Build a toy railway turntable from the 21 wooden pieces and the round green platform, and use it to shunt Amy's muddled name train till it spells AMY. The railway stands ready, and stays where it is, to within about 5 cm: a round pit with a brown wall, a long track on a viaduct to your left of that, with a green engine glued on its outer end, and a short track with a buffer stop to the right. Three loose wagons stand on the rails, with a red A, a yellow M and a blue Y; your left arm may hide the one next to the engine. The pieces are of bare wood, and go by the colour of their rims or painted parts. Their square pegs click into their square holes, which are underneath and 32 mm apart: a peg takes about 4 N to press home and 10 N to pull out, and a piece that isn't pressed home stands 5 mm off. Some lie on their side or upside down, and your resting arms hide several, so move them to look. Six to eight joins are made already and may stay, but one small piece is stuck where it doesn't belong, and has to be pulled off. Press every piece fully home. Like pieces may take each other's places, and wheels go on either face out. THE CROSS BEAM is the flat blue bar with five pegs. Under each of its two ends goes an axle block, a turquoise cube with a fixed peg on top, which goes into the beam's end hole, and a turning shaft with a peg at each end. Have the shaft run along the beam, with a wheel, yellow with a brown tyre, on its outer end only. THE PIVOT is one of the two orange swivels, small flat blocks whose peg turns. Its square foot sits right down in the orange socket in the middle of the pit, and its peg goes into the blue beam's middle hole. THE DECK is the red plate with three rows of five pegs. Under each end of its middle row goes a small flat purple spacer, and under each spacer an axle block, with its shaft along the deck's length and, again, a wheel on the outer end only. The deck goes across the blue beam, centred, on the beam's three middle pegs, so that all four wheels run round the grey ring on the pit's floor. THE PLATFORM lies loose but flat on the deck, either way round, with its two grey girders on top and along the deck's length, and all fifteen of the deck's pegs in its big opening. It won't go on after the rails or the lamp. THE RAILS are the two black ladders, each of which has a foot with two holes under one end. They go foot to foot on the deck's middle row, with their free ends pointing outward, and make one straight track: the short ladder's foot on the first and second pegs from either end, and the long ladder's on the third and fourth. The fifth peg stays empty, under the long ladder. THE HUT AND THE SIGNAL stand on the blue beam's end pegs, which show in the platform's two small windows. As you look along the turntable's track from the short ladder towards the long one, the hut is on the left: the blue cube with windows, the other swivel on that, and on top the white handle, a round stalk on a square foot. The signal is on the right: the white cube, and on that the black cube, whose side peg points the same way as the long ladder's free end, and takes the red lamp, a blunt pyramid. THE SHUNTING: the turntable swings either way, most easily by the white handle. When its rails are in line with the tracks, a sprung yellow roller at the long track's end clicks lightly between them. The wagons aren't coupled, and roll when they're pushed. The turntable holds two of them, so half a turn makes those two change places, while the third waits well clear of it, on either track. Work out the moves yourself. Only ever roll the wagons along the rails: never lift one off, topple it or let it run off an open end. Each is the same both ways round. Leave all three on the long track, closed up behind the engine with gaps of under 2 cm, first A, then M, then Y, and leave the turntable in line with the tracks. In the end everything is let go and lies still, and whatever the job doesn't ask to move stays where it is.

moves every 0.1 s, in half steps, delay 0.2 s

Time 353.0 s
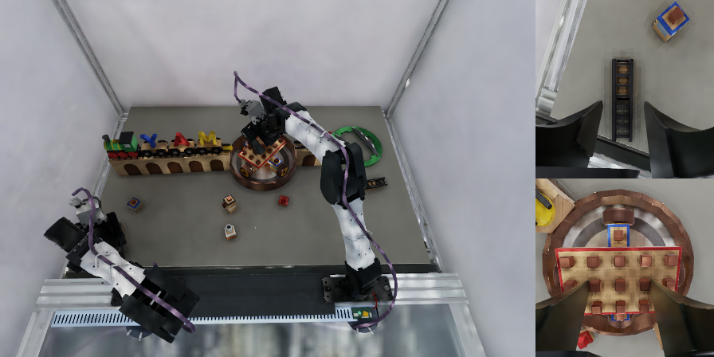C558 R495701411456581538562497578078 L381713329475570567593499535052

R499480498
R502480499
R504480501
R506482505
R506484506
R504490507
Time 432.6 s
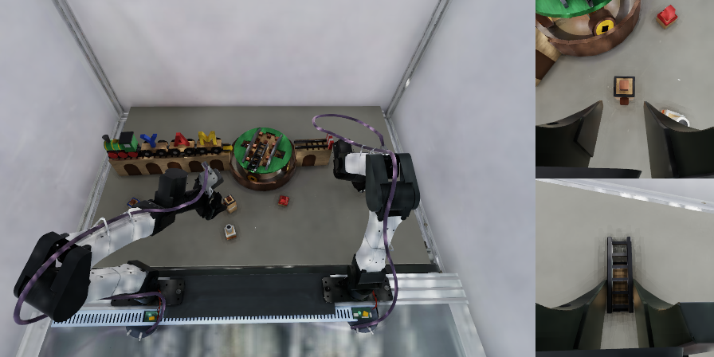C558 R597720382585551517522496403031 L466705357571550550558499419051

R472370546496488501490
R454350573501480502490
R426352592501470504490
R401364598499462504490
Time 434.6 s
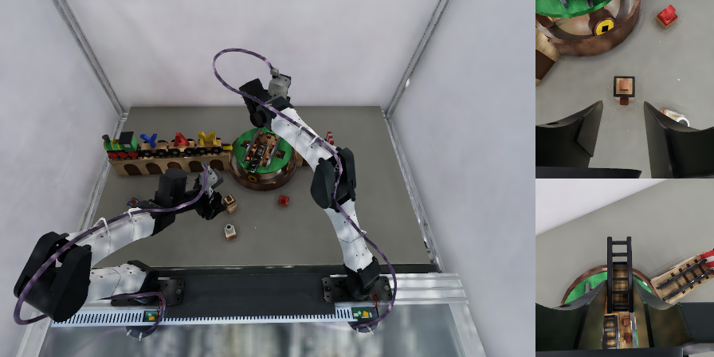C558 R507682424534550580593498462031 L466705357571550550558499419051

R475544508509496508490
R475530506509498508490
R474516504509498508490
R471510503509496508490
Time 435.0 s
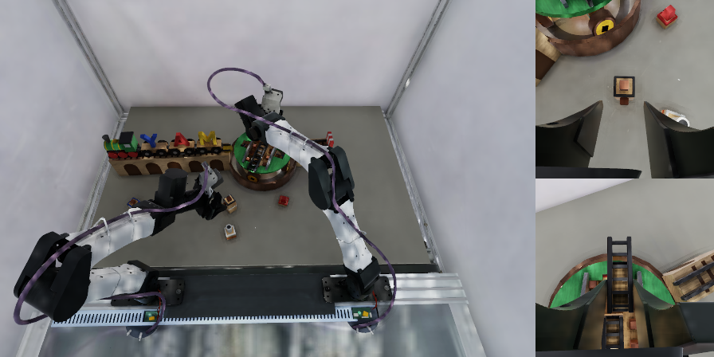C558 R506694423534551579593495464031 L466705357571550550558499419051

R473510500506496506490
R475504499506496506490
R473492502509498508490
R474492504509498508490
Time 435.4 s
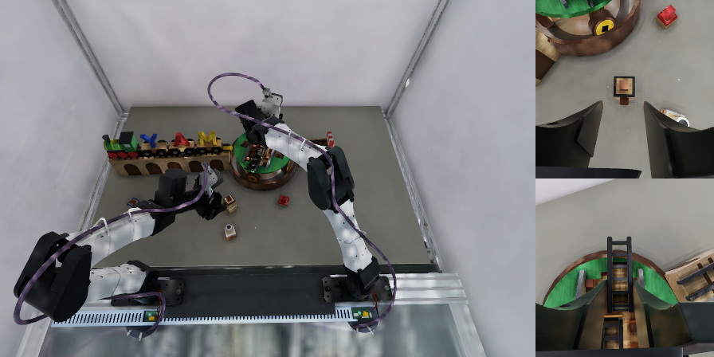C558 R506696423534551579593495464031 L466705357571550550558499419051

R474492504508498506490
R476492503508498506490
R478494503506498506490
R486496502506498505490
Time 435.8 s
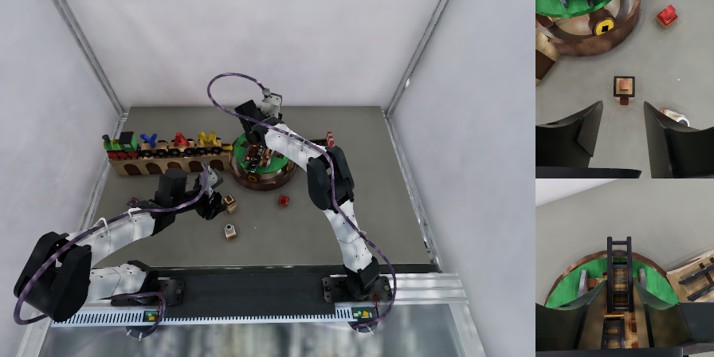C558 R505696423532551580593497464031 L466705357571550550558499419051

R495498504
hold
hold
hold
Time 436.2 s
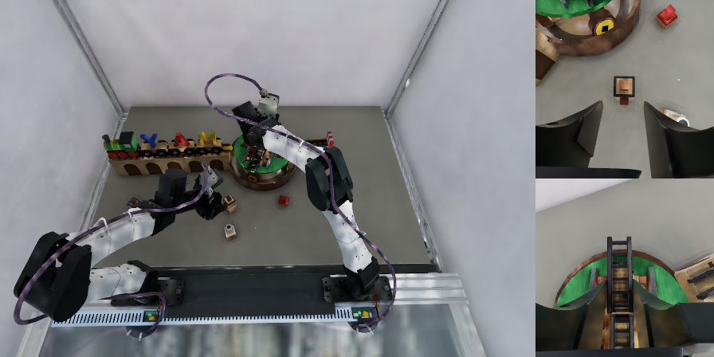C558 R502695424531549582594499465031 L466705357571550550558499419051

R504500499
R504500499
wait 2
R504498501
R503498501
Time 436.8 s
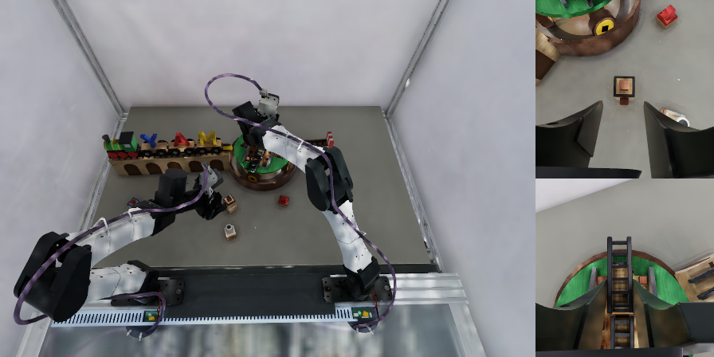C558 R502696424531549581594499465031 L466705357571550550558499419051

R503496501
R503496501
R501498496
R497500490
R495502485
R495498489
R493488492
R493486492
R493486492
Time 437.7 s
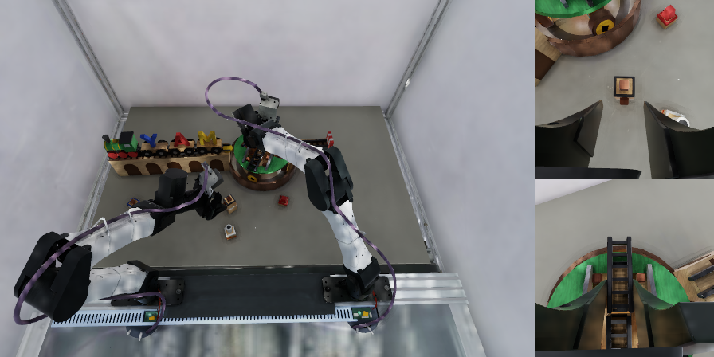C558 R503698423531550581594498465031 L466705357571550550558499419051

R493486492
R493486492
R493486492
R496486493
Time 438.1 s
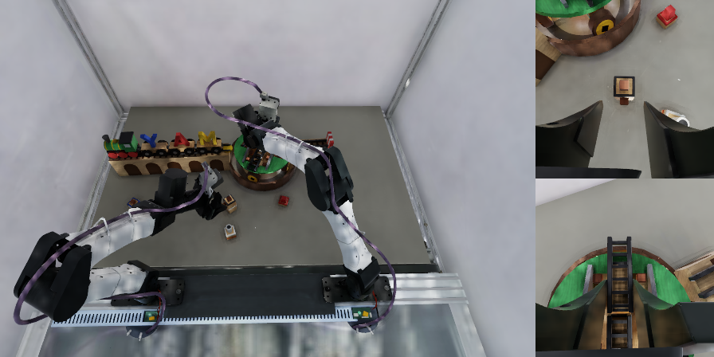C558 R503698423531550581594499465031 L466705357571550550558499419051

R499488498
R504488501
R504490501
R504492501
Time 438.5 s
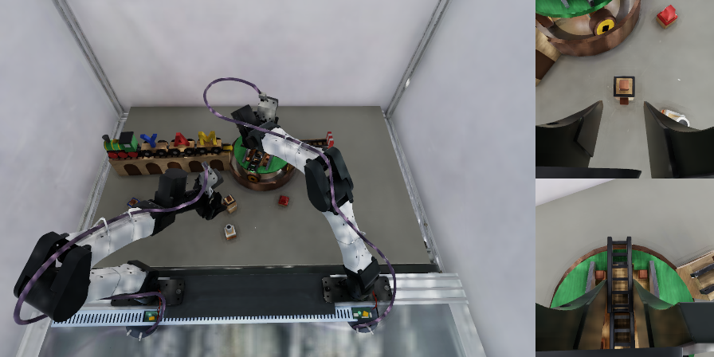C558 R502697422530550581594499466031 L466705357571550550558499419051

R503496501
R503498501
hold
hold
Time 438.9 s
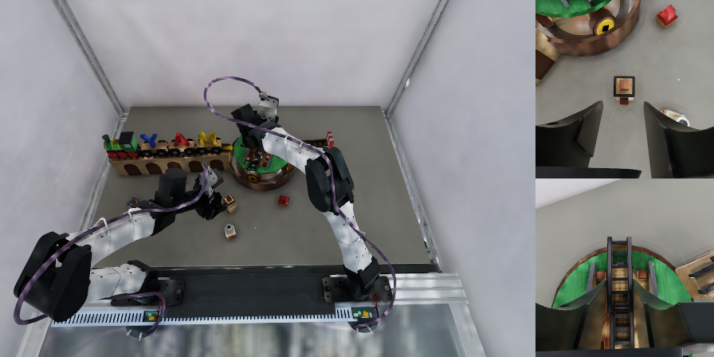C558 R502696422530549582594500465031 L466705357571550550558499419051

R506500500
R511500501
R511500501
R511500501
R509504501
R507510502
R509516501497500499490
R507520502
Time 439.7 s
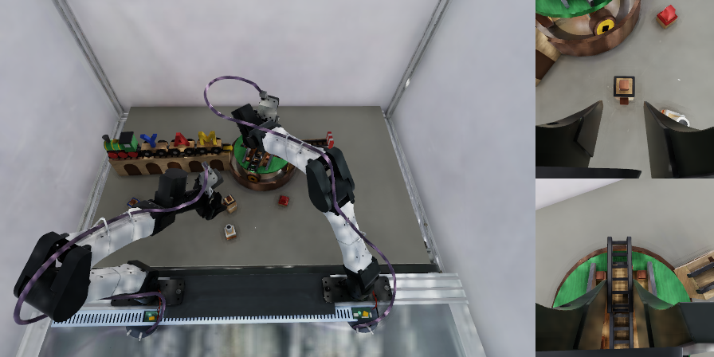C558 R502696422530549582594500465031 L466705357571550550558499419051

R508528500492498496490
R507534496491498497490
R507536496490498495490
R506540494490498495490
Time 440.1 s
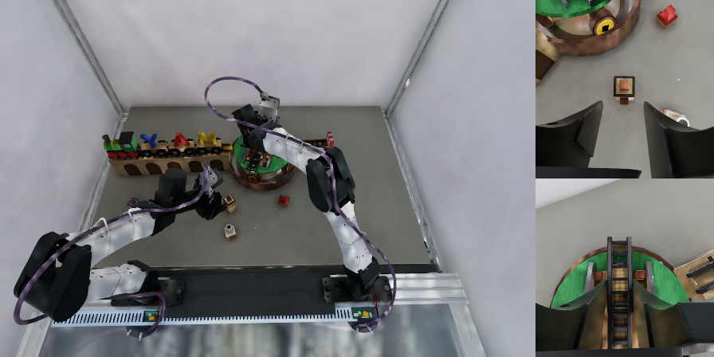C558 R503696422531549581594500465031 L466705357571550550558499419051

R505548490487496493490
R507556487483496493490
R507558487483496493490
R504560486481494493490
R501534496491496497490
R498508507501498502490
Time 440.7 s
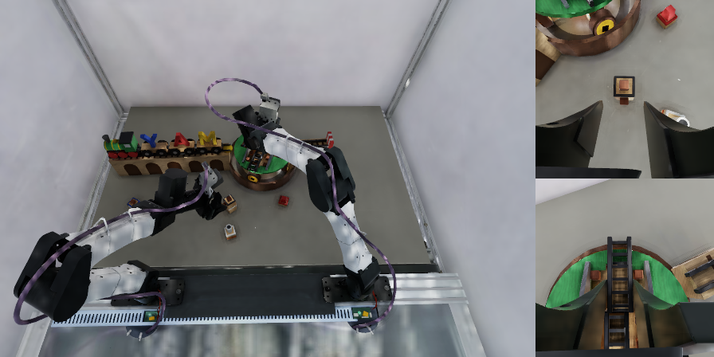C558 R503697421531550581594498465031 L466705357571550550558499419051

R496508508
R496508508
R495508506
R495510506
R495510506
R495510506
R497510505
R497510505
R499510503
R497508503
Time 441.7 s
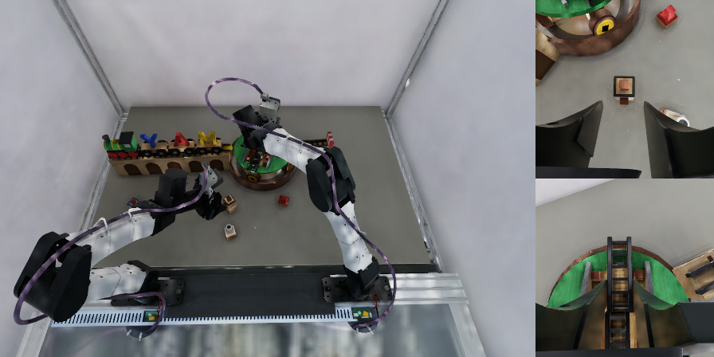C558 R503697422531549581594499465031 L466705357571550550558499419051

R496508501
R498508501
R498508501
R500508500
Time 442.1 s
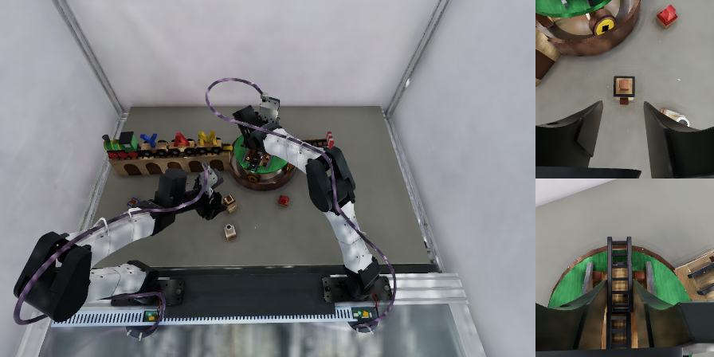C558 R503697422530550582594500466031 L466705357571550550558499419051

R500506500
R500506500
R500506500
R500506500
R500506500
R500506500
R500506500
R500506500
R500504500
hold
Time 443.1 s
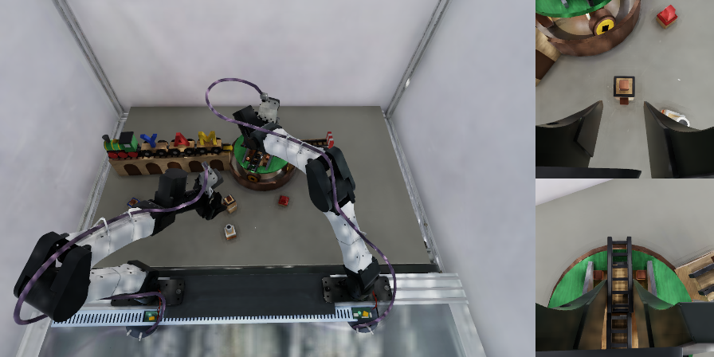C558 R502698422530550581594500466031 L466705357571550550558499419051

hold
hold
hold
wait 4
R498498501
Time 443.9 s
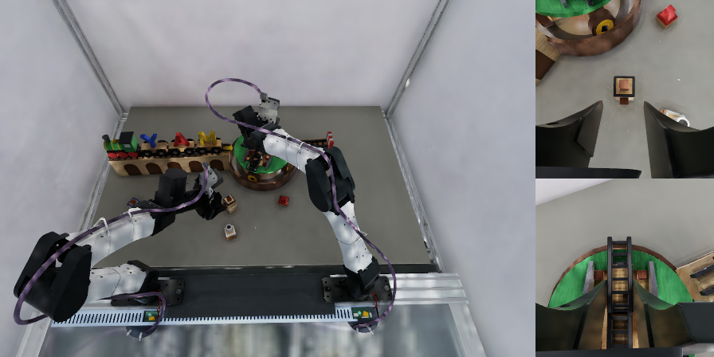C558 R502698422530550582594500466031 L466705357571550550558499419051

R492492502502500499490
R494496502499500498490
R499498503
R496494501
R491496499501498502490
R494496502
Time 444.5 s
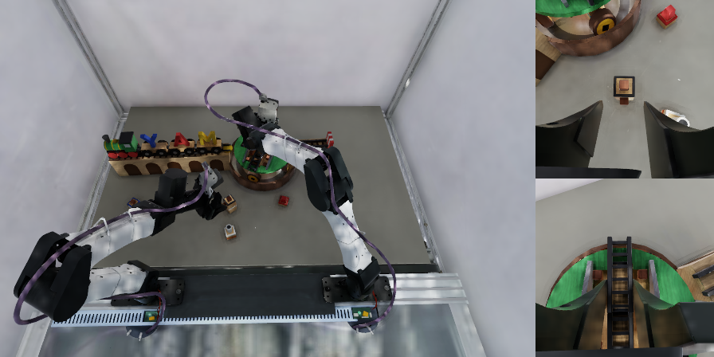C558 R502699422530551581594498466031 L466705357571550550558499419051

R499498503500500500490
R494498502
R490500501501498502490
R492500500
R494502502501500502490
R500518492495498497490
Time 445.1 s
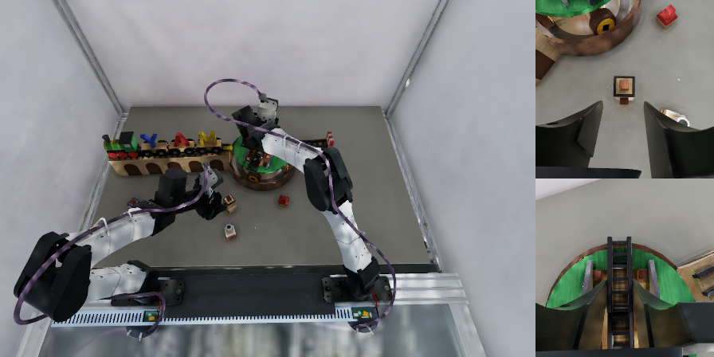C558 R502699422530551581594498466031 L466705357571550550558499419051

R503532484488498495490
R505532484488498495490
R505538482487496493490
R506542479485496492490
R503518491495498497490
R500492500504502501490
R500494500
R500494500
R500494500
R500494500
R502494499
R500494500
R500494500
R500494500
R502496499
R500496500
R500496500
R500496500
R500496500
R505536488490496495490
